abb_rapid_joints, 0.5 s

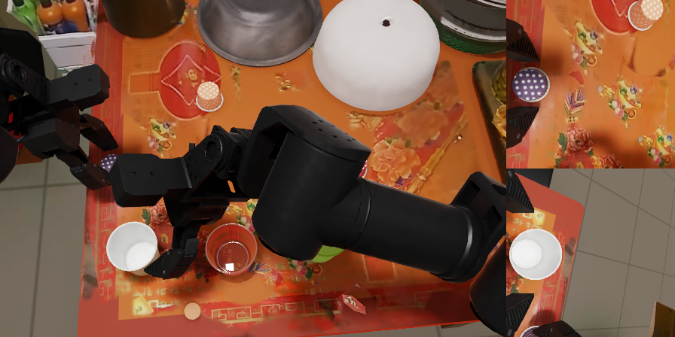R joints -49 -16 62 -109 -5 62 62, 359 163 107, -13 59 -80, 97 22 1, 95. L joints -55 46 -57 -81 -4 30 -78, 515 233 39, 1 -30 -95, -100 -6 1, 57. Camera 152 23 782, 41 -4 -91, -9 -100 0
T_ROB_R: MoveAbsJ [-48.8,-15.7,62.0,-109.0,-4.6,62.0,61.8], vmax, fine, tool0;
T_ROB_R: g_MoveTo 95.3;
T_ROB_L: MoveAbsJ [-55.2,46.2,-56.9,-80.9,-4.2,30.2,-78.4], vmax, fine, tool0;
T_ROB_L: g_MoveTo 57.0;

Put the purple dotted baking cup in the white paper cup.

T_ROB_R: MoveAbsJ [-50.7,-17.2,61.9,-110.4,-7.8,62.8,60.8], vmax, fine, tool0;
T_ROB_R: g_MoveTo 95.5;
T_ROB_L: MoveAbsJ [-55.0,46.5,-56.6,-81.2,-4.1,30.0,-78.2], vmax, fine, tool0;
T_ROB_L: g_MoveTo 32.9;
